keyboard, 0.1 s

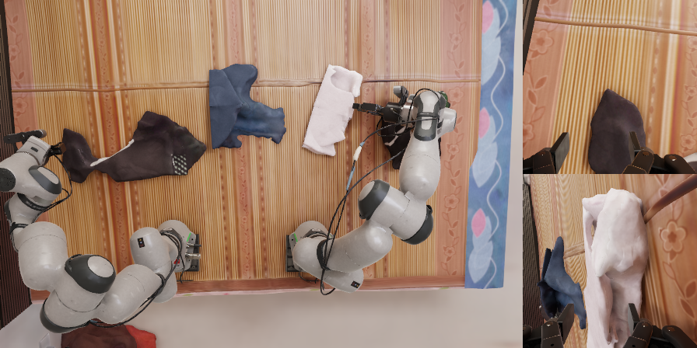R 429 1512 74, -82 55 16, 54 83 -12, 62. L -718 1434 -75, -9 97 22, 98 6 17, 68. Camera 1603, 4 99 -12, 100 -4 0

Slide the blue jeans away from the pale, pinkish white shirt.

R> x1 L> x1
